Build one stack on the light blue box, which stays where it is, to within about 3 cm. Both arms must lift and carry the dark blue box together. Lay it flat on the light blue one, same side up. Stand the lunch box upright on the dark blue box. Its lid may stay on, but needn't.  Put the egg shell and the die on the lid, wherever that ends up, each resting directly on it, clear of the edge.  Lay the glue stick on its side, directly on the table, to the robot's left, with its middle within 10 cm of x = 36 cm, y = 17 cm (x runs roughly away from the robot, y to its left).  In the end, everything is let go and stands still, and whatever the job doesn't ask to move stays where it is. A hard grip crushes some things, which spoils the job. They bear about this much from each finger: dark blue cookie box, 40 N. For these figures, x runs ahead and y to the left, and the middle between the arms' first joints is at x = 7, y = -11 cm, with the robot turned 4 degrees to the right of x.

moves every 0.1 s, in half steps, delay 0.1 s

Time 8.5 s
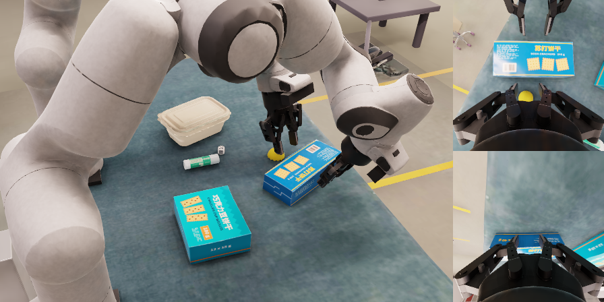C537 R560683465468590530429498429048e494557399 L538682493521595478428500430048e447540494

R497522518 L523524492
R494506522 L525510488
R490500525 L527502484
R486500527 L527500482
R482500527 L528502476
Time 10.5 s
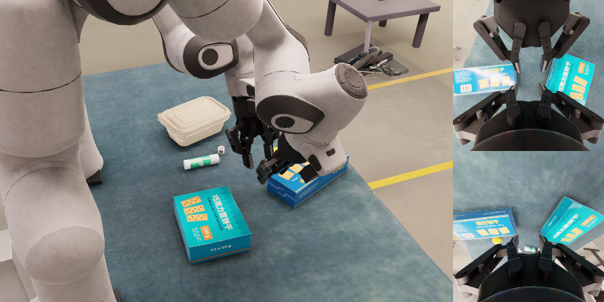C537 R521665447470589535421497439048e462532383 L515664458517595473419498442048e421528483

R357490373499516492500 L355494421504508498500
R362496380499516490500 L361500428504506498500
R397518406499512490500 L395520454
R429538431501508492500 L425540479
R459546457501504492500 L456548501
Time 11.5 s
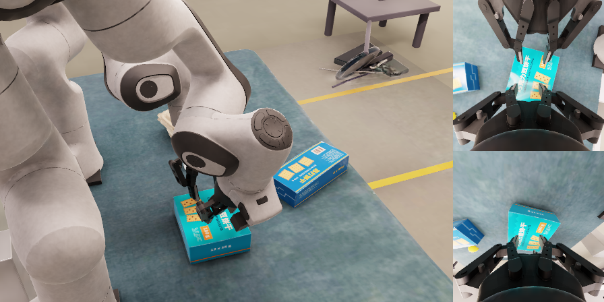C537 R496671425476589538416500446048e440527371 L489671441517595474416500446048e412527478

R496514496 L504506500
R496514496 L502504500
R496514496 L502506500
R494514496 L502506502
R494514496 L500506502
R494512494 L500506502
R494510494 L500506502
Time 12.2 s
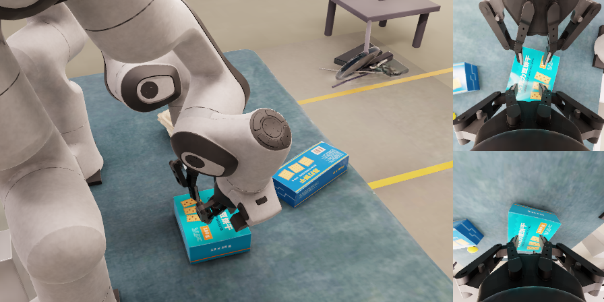C537 R495672426477590538416500446048e441527372 L489672441517595474416500446048e413527477

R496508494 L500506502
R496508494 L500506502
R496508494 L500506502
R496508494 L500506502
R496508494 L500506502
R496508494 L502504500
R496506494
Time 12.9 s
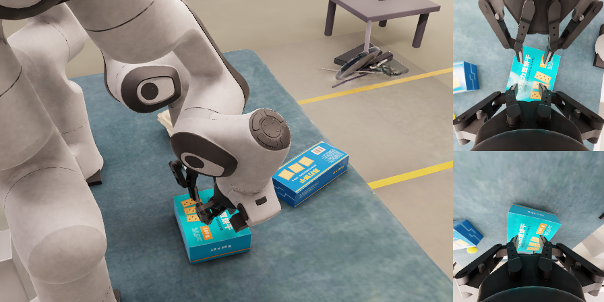C537 R495672425477590537416500446048e441527372 L489672441516595474416500446048e414527477

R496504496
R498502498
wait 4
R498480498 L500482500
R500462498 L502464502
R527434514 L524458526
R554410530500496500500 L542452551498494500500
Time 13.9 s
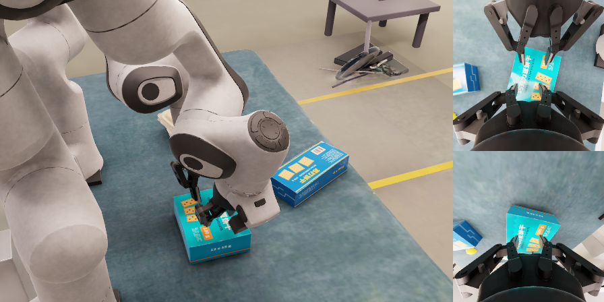C537 R495672425477590537416500446048e442527372 L491671441517595475415501447048e414527478

R600422553500494500500 L568460583496490500500
R637450568500490500500 L585472604494488500500
R659486574496488502500 L596486615494488500500
R669520577493488508500 L602498618496490502500
R675542579491486509500 L608510616496490502500
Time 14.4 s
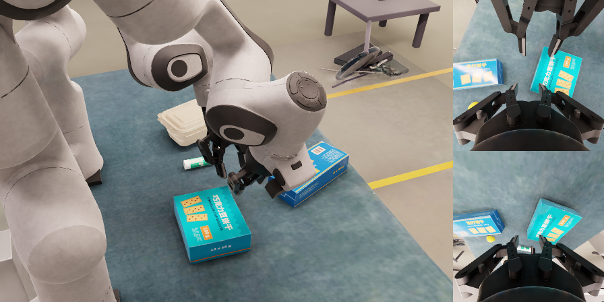C537 R516661439479590539419506442048e450529376 L507666459523594473420502440048e417528482

R678550583491486511500 L612520614496492504500
R680546585491486509500 L612522610496492504500
R682536586491486507500 L612522608496492504500
R669524579494488506500 L603518598496494504500
R655516571494490506500 L594516587496496504500
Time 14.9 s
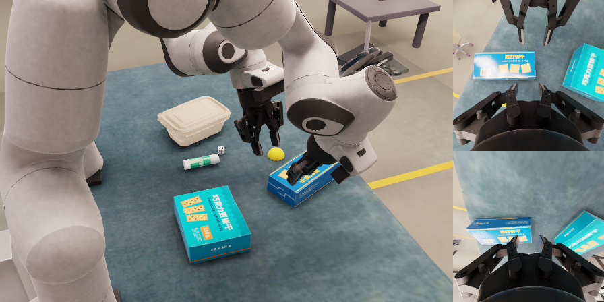C537 R546669456473590535424503435048e478540390 L528669481526593474426502433048e431532486

R627508551494492506500 L573510568496498504500
R602502537494494504500 L556506550496498502500
R567494515494496504500 L532500528
R542486501492498503500 L515494511
R523480490492500503500 L502490500498504504500
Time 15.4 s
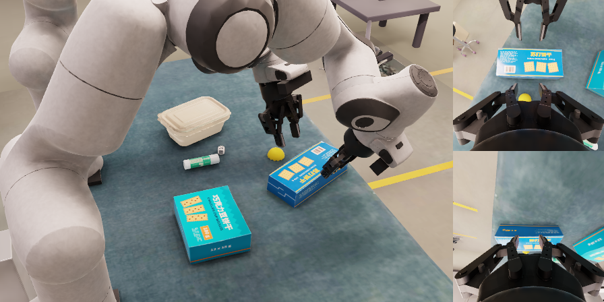C537 R562674465471589535427503432048e491552397 L539672491528593474428502430048e441536490

R515476485492500501500 L496488498498504504500
R513474483492500501500 L494488498498504504500
R511474481492500501500 L494488500498504504500
R511476481492500501500 L494488500498504504500
R511476481492502501500 L494488500498504504500
R511476481492502501500 L494488500498504504500
R511476481492502501500 L494488500498504504500
R511476483492500501500 L496488500
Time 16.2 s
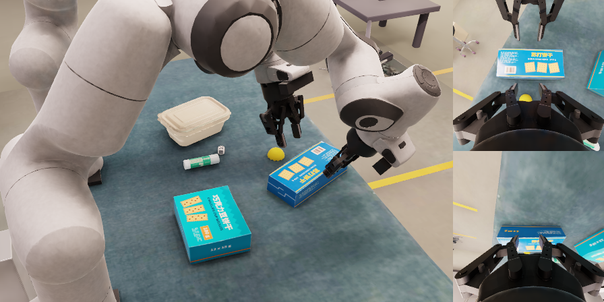C537 R563674466471589535427503431048e492554397 L539672491527593474428501431048e442536490

R511476483492500501500 L496488502
R509476485494500502500 L496488498
R505480486494500502500 L496490496
R503482488494500502500 L494490494
R503482488 L496490494
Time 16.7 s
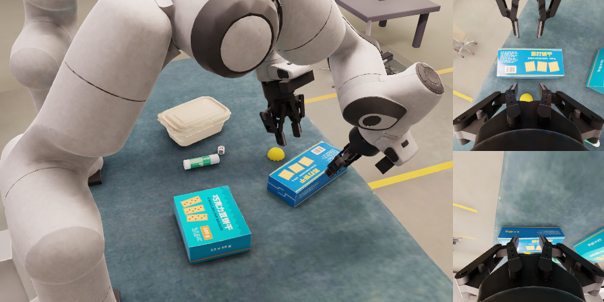C537 R564673465471589534427502431048e492554397 L539672492526593473426501432048e442536491

R503482488 L496490494
R503482488 L496490494
R503482488 L494490494
R503482492 L494490494
R500484496 L496490494
R498488498 L496490496
R496492500 L496490496
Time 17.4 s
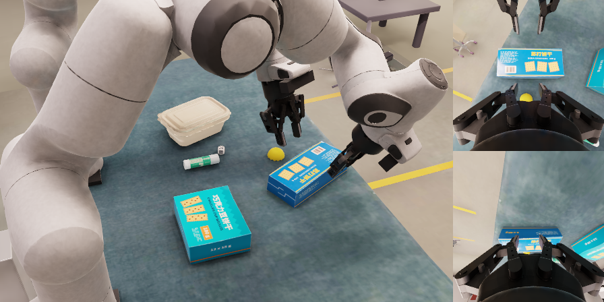C537 R565671464470590532427500431048e492554397 L539672492526593473427500432048e442536491

R496496500 L496490496
R494498500 L496490496
R496500500 L494490496
R496500498 L496490496
R496500498 L494492496
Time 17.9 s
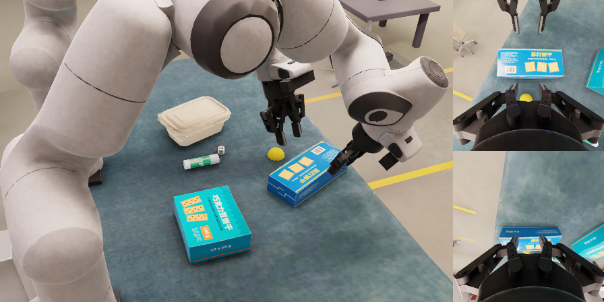C537 R565671464470590532427500431048e492553396 L539671491526593473427500432048e442536491

R496500498 L494494498
R496500498 L494496498
R496500500 L494498498
R496500500 L494498498
R494514500 L494510496
R492526497 L496524494
R492544497 L496542494
R492562497 L498560494
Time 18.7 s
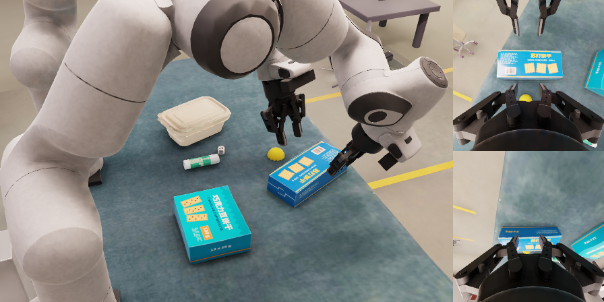C537 R564672464469590531427499431048e493554396 L539671490525593472427500432048e442537491

R498578500 L500578498
R502588502 L504588500
R501578508 L512576499
R499564514 L520562495
R497542520 L529540492
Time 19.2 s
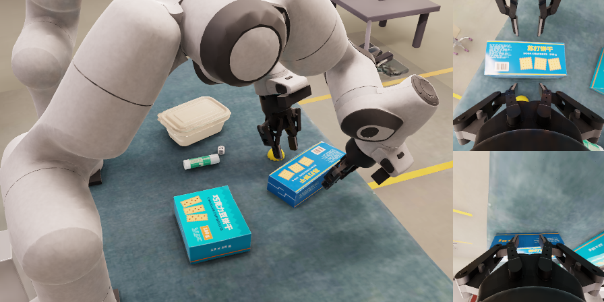C537 R562681463469590530427497432048e495557398 L537681489524593472427498432048e447540491

R494526526506500496500 L531524488502502494500
R492516527504500496500 L531516486502502494500
R490514527 L529514484
R486516527 L529516482
R482516529 L530518478
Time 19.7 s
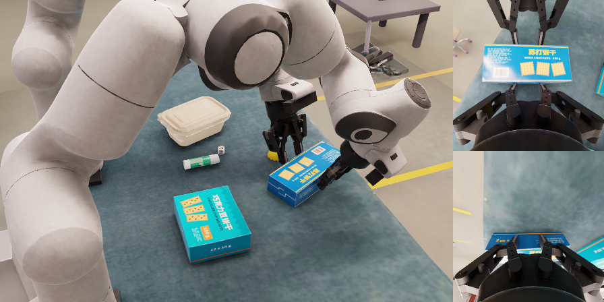C537 R560683466469590530428498431048e496558399 L541683487524593471426498432048e451542492

R478516532 L534518474
R471516538 L536518469
R465516542 L541516463
R458514547 L545516457
R458514547 L543516457
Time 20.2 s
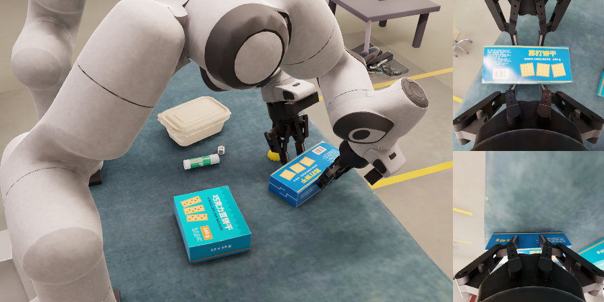C537 R561684467470590531427499432048e495558399 L542683486524593472427498432048e451543491

R457514545 L543516457
R457514545 L541516457
R455514545 L541516457
R455514545 L541516457
R455514545 L541516457
R455512545 L541516457
R455512545 L541516457
R455504545 L541508457
R455496545 L541500457
R455480545 L541482457
R455464545 L541466455
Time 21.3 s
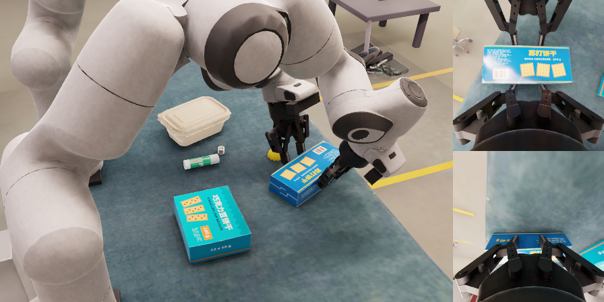C537 R561684467471591531427500432048e495557399 L542683487524593473427499432048e451542491

R447428538 L532430450
R438396532 L522394443
R401380507504502506500 L488372419496504496500
R367376484503504508500 L453360396494506494500
R327408457503508508500 L413386371494508494500
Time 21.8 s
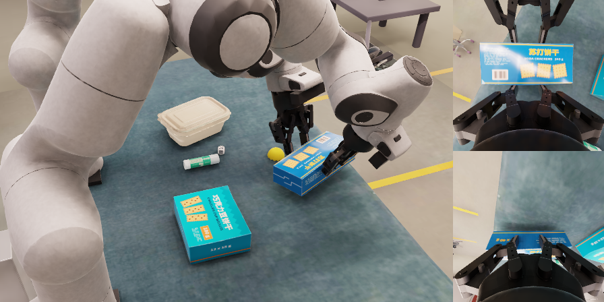C537 R560669465474592531426502433048e487549395 L542672485523594474426500433048e443538488

R300442441503510510500 L386414355494510496500
R286472434505512510500 L373444348496512496500
R284492432507514509500 L371460348496512494500
R292498437510514507500 L377466349497512492500
R298498437510512505500 L379466349497510490500
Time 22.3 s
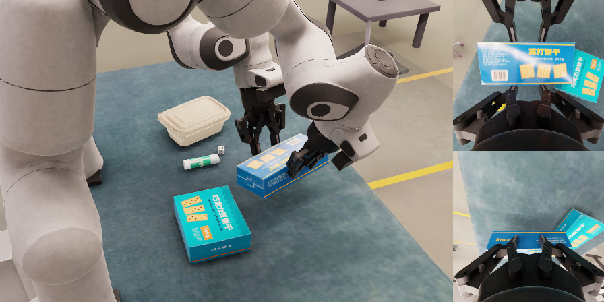C537 R534662446474592530421498438048e466534383 L517666467518594472421497439048e424529484

R302494439510512505500 L383462349497510488500
R306490442512512503500 L385458349495510488500
R313492446512512503500 L392460356495510486500
R323496451512512501500 L400464358493510485500
R359516476512508501500 L433482381493506485500
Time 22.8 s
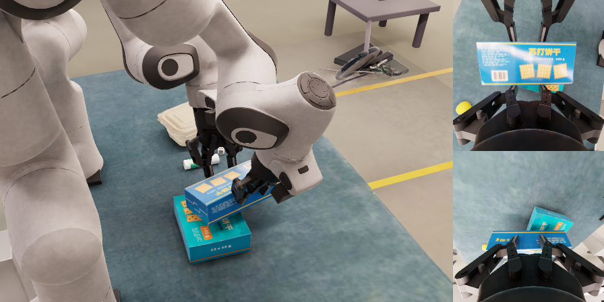C537 R507663427476592532417498444048e444527373 L492667449515595472417497445048e410526481

R392534498512506503500 L465500403493504485500
R428542523510502503500 L498506424493504487500
R451544537510502505500 L521512437493502489500
R461532545508500507500 L530506444493502491500
R460526549507498511500 L530506446494502496500
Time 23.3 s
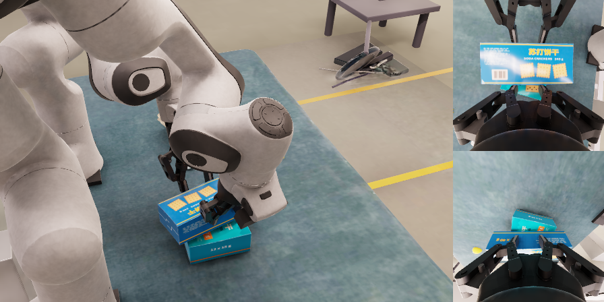C537 R499668421481592534415502447048e435527369 L484670443519594471416500446048e406526480

R460520551507498511500 L528504450
R460514553507498511500 L528502452
R458512555507496511500 L527502454
R458510555509496511500 L527502454
R458510555509496511500 L525502454
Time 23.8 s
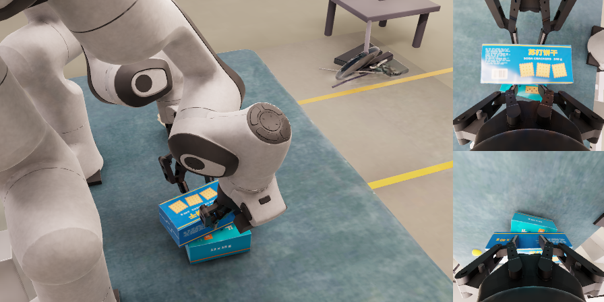C537 R499670420482592534415502447048e436527369 L484670443519594470416500446048e408526479

R458510555509496513500 L525502454
R469508540507496513500 L516502471500504506500
R478508524507496513500 L505502486503506516500
R496508500509496513500 L489500511504506524500
R514506475509496511500 L471496534502506528500
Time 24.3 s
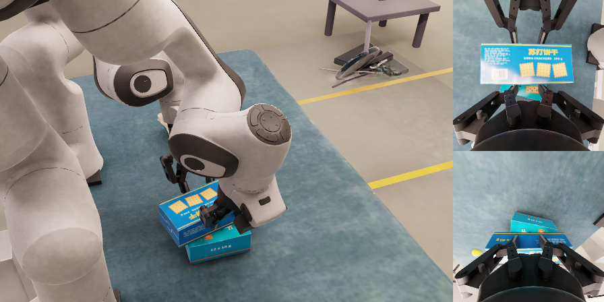C537 R499670420481592534415502448048e437527369 L484671443514595472415497448048e407526480

R520486467507496509500 L467474546502506526500
R531468466504498504500 L468452550502504522500
R529430494 L470446584501504520500
R520394524502498500500 L468450614498502522500
R508402583500498496500 L465468650491500519500
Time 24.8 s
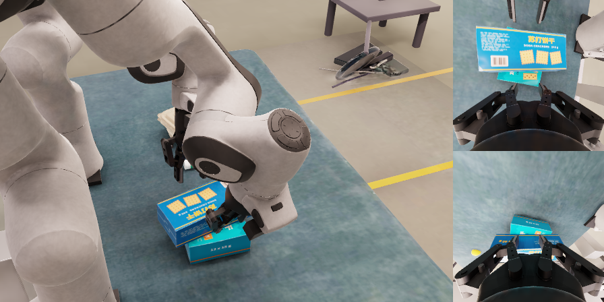C537 R501664416474590534416497445048e435527368 L479666454493596473414481452048e401526484

R497422630499498492500 L462486670485498517500
R482460665497494492500 L461500676479498507500
R472488686496494494500 L457508675478498498500
R476506697500496496500 L457510671483496487500
R483520703502498500500 L460510668485494479500
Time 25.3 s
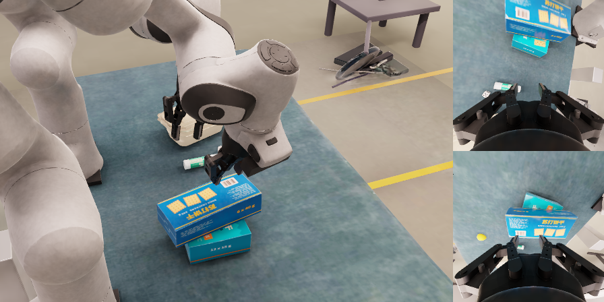C537 R498653442480594529419500441048e432527370 L474664489489593464418471451048e395526488

R489528706502498502500 L462508666496490472500
R493534708502500504500 L464508666504488466500
R495536708500498504500 L466510668510488467500
R495536706 L468510666514488469500
R497534706498498502500 L471510650518490475500
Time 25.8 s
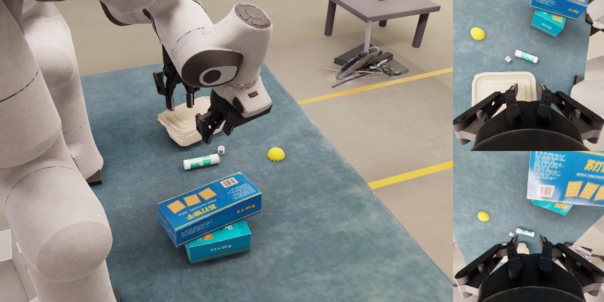C537 R493654476481595526421501439048e446529383 L467665523509593465420486442048e393526491

R495534706498498500500 L478510637522492480500
R496546686498498500500 L486512613519496487500
R496558670 L489514593515500493500
R501572618 L493518562508504499500
R509580573 L497520540506504500500
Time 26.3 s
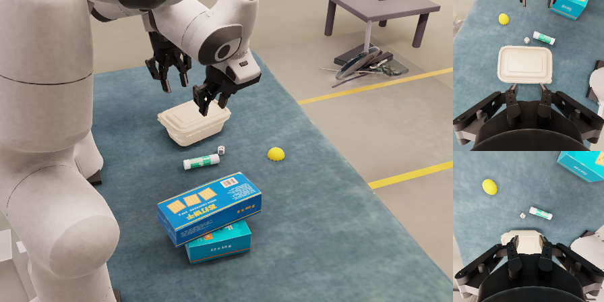C537 R490657504481595523422500437048e460535398 L464663542521594474423499436048e391527493

R515566537 L498520522504506502500
R517546519 L501518514504506502500
R513524515 L501516510502506500500
R511514515 L501516510502506500500
R509512515 L501516510502506500500
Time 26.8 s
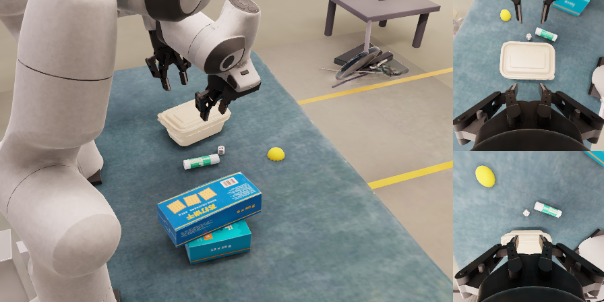C537 R491665510480595523422499438048e466541405 L464664545520595475423499436048e394526494

R507512513 L501516510
R507514511 L501516510
R507514511 L501514508
R505514510 L501514508
R505514510 L504510504
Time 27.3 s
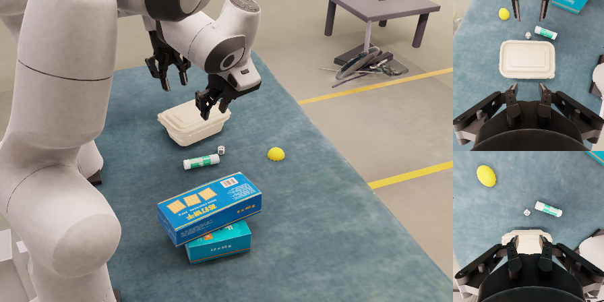C537 R491664510480595524422499438048e466541405 L463665546519595475422499437048e395526495

R505514510 L506506502
R507514511 L506504500
R507514511 L506504500
R505514510 L506504500
R505514510 L506504500
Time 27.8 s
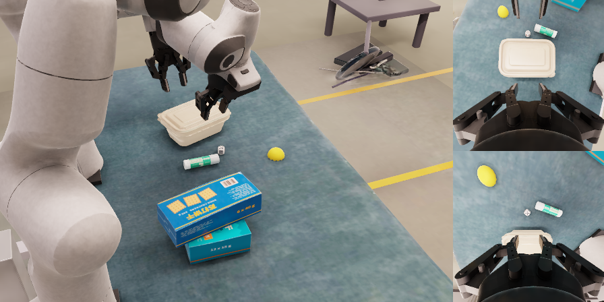C537 R491664510480595524422499438048e466541405 L463666546519595475422499437048e396526495

R505514510 L506504500
R507514509 L506504500
R507514509 L508502499
R505512508 L508502497
R503512508 L506500496
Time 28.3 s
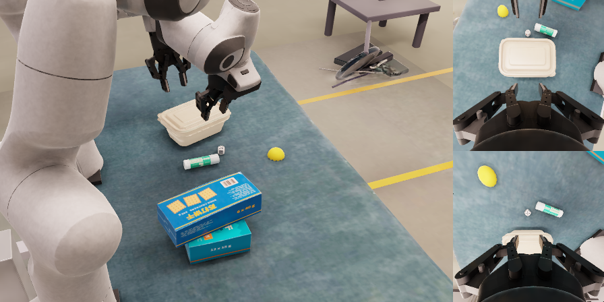C537 R491665510481595524422499438048e466541405 L463666546519595476422499438048e396526496

R503510508 L506500498
R503510508 L504500498
R503510508 L504500498
R503510508 L504500498
R503510508 L504500498
R502506506 L504500498
R502504504 L504500498
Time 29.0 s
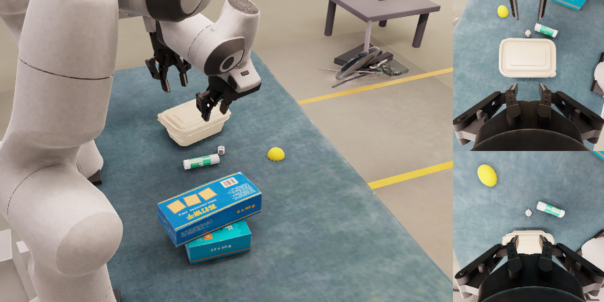C537 R491666511481595524422500438048e466541406 L463666546519595476422500438048e396526496

hold
hold
hold
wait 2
R500510500 L502510500
R500520502 L504520498
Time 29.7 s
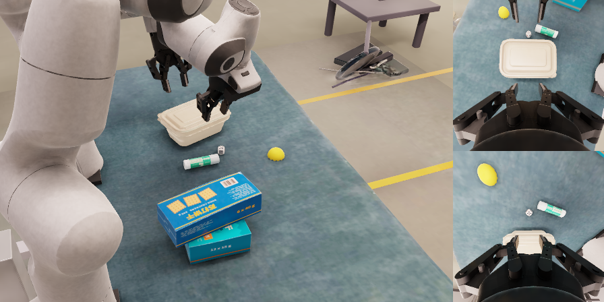C537 R492666511481595524422500438048e467542407 L464666546520595475422500437048e398526496

R500534504 L504536498
R498546504 L502548496
R500560502 L500562498
R500568502 L498570500
R502568502 L496570502
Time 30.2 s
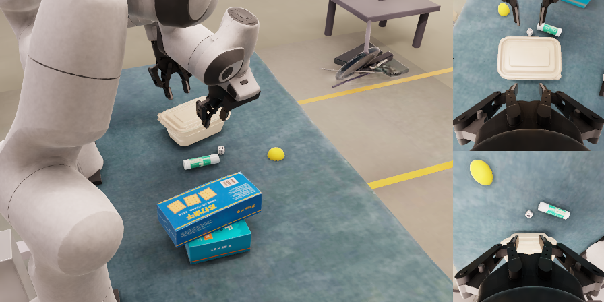C537 R491673512481595524421500439048e469545410 L465673545522594475422501437048e404527499

R502564502 L496566504
R499546508 L502548500
R495528514 L508532495
R493510518 L515514489
R490500521 L519504483
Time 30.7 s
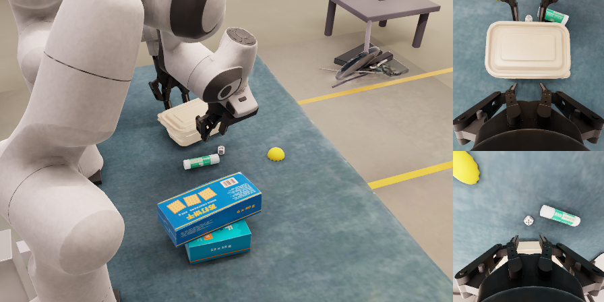C537 R490684512480595524421499439048e472550415 L465683545519595476422500437048e418529503

R488494521 L522498478
R486496523 L522496474
R484498523 L522496472
R484500523 L522496470
R484500521 L520496469
